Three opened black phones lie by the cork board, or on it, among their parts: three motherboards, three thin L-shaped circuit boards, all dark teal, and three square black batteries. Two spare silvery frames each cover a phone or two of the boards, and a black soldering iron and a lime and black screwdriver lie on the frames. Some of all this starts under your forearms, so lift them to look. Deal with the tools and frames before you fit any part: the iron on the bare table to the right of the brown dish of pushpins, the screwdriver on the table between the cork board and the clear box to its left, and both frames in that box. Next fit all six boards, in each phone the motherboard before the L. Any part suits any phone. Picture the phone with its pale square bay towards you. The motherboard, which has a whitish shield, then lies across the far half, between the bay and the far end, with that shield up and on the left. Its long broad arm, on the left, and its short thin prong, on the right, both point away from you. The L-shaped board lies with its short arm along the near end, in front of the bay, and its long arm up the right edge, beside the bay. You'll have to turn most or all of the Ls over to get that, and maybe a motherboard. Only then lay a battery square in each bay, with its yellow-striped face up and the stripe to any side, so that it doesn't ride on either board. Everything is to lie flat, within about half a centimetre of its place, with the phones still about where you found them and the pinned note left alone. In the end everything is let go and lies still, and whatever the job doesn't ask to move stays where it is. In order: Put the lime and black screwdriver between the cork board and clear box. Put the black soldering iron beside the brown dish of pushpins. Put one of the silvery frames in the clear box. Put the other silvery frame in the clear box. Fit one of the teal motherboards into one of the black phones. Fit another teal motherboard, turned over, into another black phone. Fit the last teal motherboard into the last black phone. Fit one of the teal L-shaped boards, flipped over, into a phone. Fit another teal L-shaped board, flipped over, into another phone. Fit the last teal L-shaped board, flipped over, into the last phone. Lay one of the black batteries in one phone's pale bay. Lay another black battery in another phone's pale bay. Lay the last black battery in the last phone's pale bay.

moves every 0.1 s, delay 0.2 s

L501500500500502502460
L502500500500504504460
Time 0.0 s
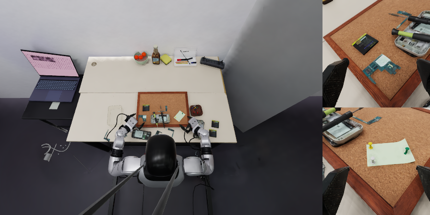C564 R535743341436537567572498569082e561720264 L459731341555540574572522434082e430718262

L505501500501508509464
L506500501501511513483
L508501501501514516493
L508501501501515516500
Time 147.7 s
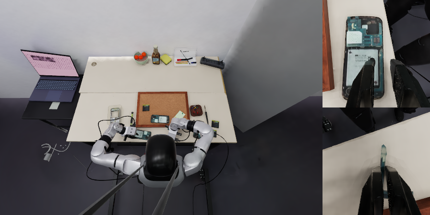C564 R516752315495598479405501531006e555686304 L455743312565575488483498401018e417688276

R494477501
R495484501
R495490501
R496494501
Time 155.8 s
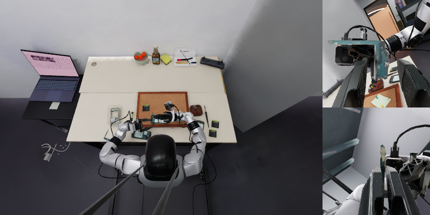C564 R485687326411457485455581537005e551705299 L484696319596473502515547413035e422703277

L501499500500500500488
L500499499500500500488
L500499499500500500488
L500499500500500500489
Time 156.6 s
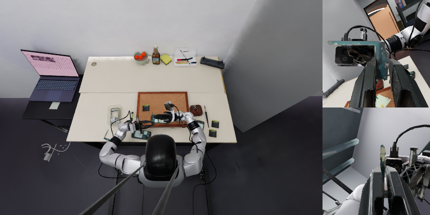C564 R485687326411457485455581537005e551705299 L484696319596473503515547413014e422703277

L500500500500500500504
hold
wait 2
R500500499500500500514 L500500500500500500506
R500500499500500500514
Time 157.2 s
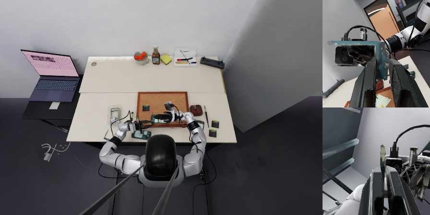C564 R485687326411457485455581537005e551705299 L484696319596473503515547413014e422703277

R500500499500500500510
hold
hold
hold
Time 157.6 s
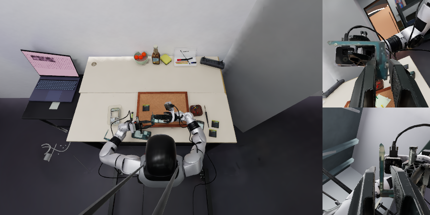C564 R485687325411457485455581537018e551706299 L484696319596473503515547413014e422703277

hold
R503500502 L499500500
R506502503 L498499499
R512505506 L494498498
R515508507e499501500 L490496496
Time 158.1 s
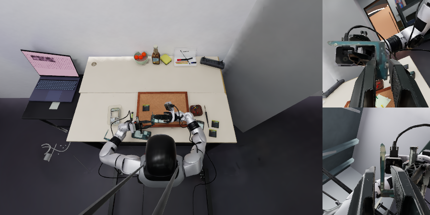C564 R486687326411456486454581536018e551706299 L484696319596474503515547413014e422702277

R515504503e501503497 L493497499499498499500
R515498498 L498499502497496499500
R523492491 L505505507493491501500
R529488485 L509512509490488504500
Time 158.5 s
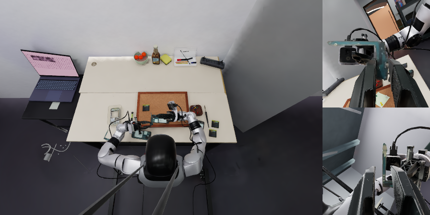C564 R491688327411456486454581536018e553706298 L482695318596473505517545412014e421701276

R521488488e511504490 L507510505492492504500
R523490488e509504490 L508511505492492503500
R530493488 L508511508490490503500
R532497489 L509513507490491503500
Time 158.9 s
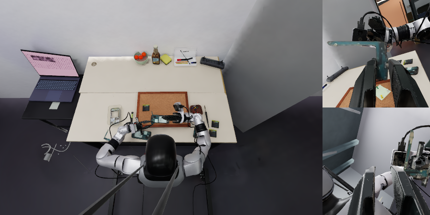C564 R499684323412455486453581536018e558706294 L484698321596478519526538411014e420700274

R532498489 L510514508489489504500
R535501490 L511516510487487505500
R526503494 L509513506490490504500
R517503496 L509513507490490504500
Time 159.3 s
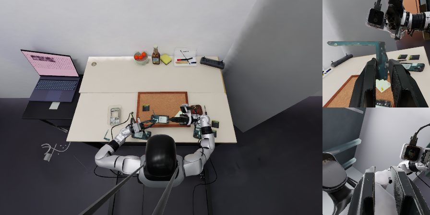C564 R511683319411456486454581537018e563705290 L487702324593486534537527411014e419699273

R514503497 L510515509489488504500
R511504498 L513519511486485505500
R505504499 L514519511485484506500
R501503500 L514519510485485506500
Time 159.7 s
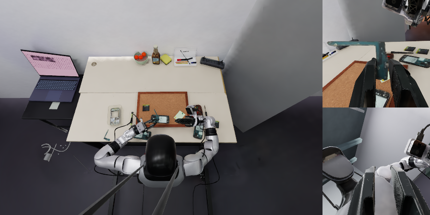C564 R517683317411456485454581537018e566703288 L491707329586499551551517416014e419698274

R500502501e504494499 L514519510484485505500
R500502501e504494499 L513521510483484504500
L513522509483484505500
L511524508483484506500
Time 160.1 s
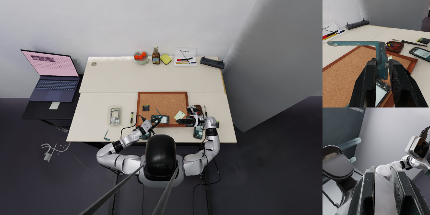C564 R517684317411457486455581537018e567703287 L496713333574514566566507425014e422702279

L510524508483485506500
L510526508483485506500
L510526508483485506500
L508527509483484506500
